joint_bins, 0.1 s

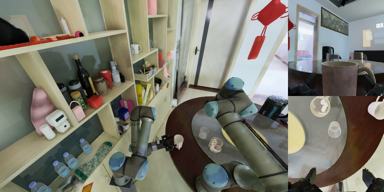R joints -71 -54 -113 -78 82 18, 374 -359 411, 45 1 -89, 0 100 1, 88. L joints -95 -161 -131 129 25 165, 301 -99 76, 32 -94 12, -95 -32 1, 88. Camera -357 -14 996, 81 19 -55, 17 -98 -9

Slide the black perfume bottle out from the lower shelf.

128 128 128 128 128 128 255 130 130 126 129 126 127 255
